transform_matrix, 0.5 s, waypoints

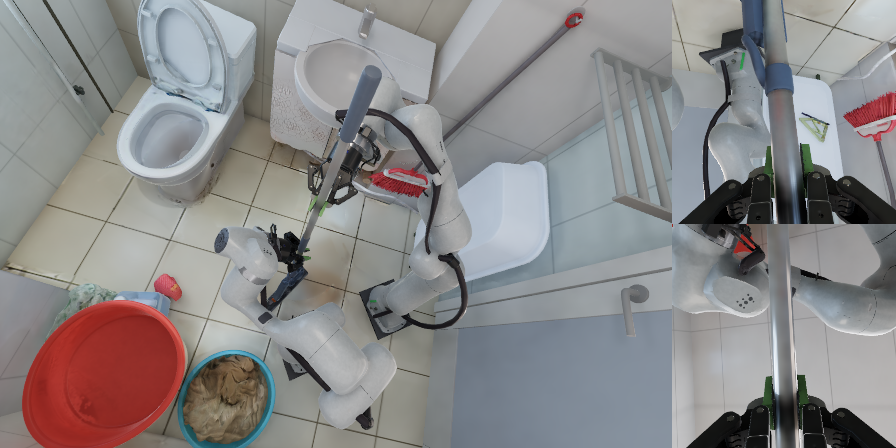R 266 190 928, -61 67 -43, -75 -66 4, 21. L 247 169 559, -16 -72 -67, 97 -22 1, 24. Camera 27 414 1599, 26 -34 -90, -37 -90 24
right matrix: 0.256 -0.751 -0.608 0.266 -0.349 -0.659 0.666 0.190 -0.901 0.042 -0.431 0.928; gripper: 0.021
left matrix: 0.155 0.975 -0.161 0.247 0.654 -0.223 -0.722 0.169 -0.740 0.006 -0.672 0.559; gripper: 0.024

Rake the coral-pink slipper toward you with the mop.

right matrix: 0.266 -0.748 -0.608 0.267 -0.315 -0.663 0.679 0.197 -0.911 0.010 -0.412 0.937; gripper: 0.000
left matrix: 0.160 0.968 -0.195 0.263 0.601 -0.252 -0.758 0.168 -0.783 0.004 -0.622 0.568; gripper: 0.000
